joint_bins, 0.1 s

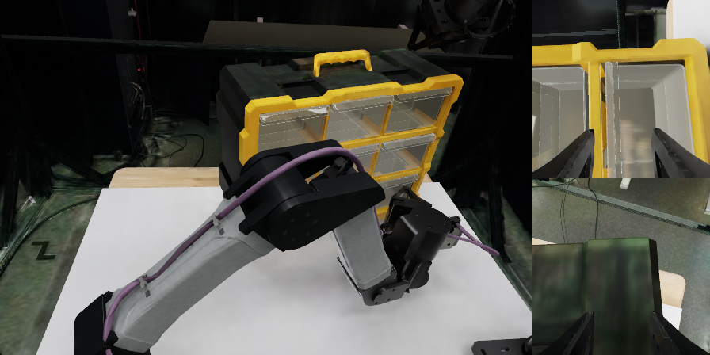R joints 15 102 123 -73 0 0, 415 -199 348, 60 16 -78, 25 -97 -1, 36. L joints -74 142 76 61 -55 88, 288 -184 91, 95 -32 -4, -3 3 -100, 36. Camera -229 145 554, 78 -10 -61, -8 -100 5

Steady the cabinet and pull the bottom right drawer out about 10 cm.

128 128 128 128 128 128 101 128 128 128 128 128 128 102
